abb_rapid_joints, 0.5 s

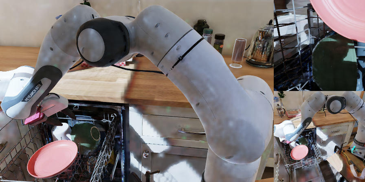R joints 49 54 6 -75 -43 103 -47, 502 431 -98, 28 -60 -75, 32 79 -52, 79. Camera -340 290 459, 87 -17 -46, -19 -98 0
MoveAbsJ [48.9,53.7,5.7,-75.3,-42.7,102.7,-46.6], vmax, fine, tool0;
g_MoveTo 79.2;

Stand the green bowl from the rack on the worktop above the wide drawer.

MoveAbsJ [45.0,60.4,6.7,-70.9,-39.2,101.2,-47.6], vmax, fine, tool0;
g_MoveTo 79.1;
